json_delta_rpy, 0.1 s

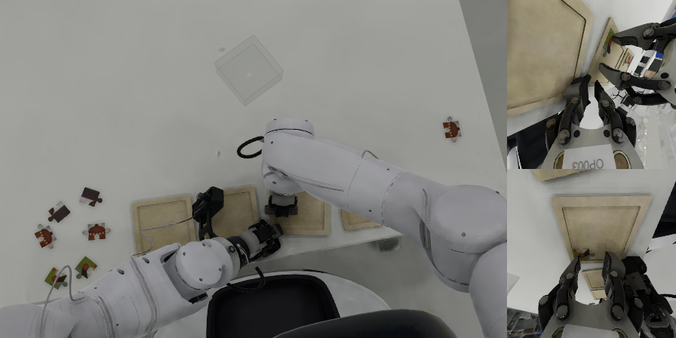R 408 -43 17, -5 1 -100, -98 19 5, 41. L 348 -20 16, 30 -65 -70, 29 -64 71, 6. Camera 131 59 1392, 24 -4 -97, -18 -98 0

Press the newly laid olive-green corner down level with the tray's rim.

{"right": {"position": {"x": 2.1, "y": 0.7, "z": 1.4}}, "left": {"position": {"x": 0.4, "y": 0.0, "z": 0.0}, "grip": 0.07}}
